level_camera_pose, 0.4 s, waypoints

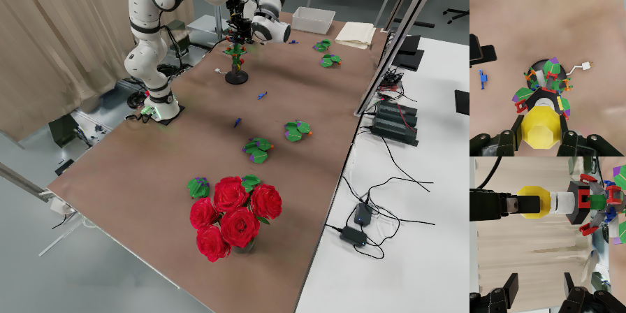R -42 500 1216, -74 18 65, 14 98 -12, 59. L -15 494 1322, -1 100 0, -62 -1 79, 44. Camera 866, -2 80 60, 100 3 0
R490625554426518565514598488059 L496623581499600500438499579044

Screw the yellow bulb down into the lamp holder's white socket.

R490625554426518565514598488060 L497624581501600500510500599004
